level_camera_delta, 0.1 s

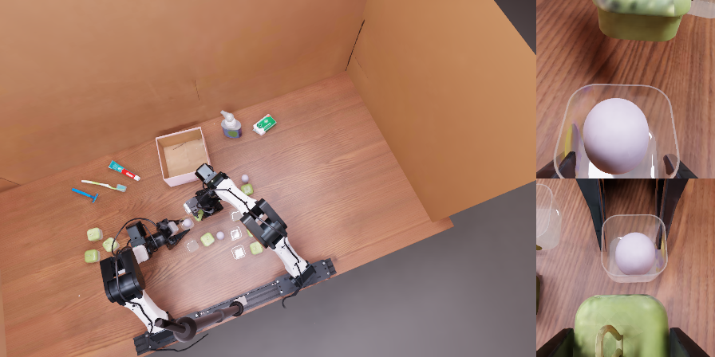R -258 1356 287, -52 77 -36, -58 -1 81, 45. L -334 1417 243, 75 40 53, 58 -1 -81, 43. Camera 1429, 0 95 30, 100 0 0

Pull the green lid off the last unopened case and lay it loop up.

R509539496496499497496 L498500501500499501488
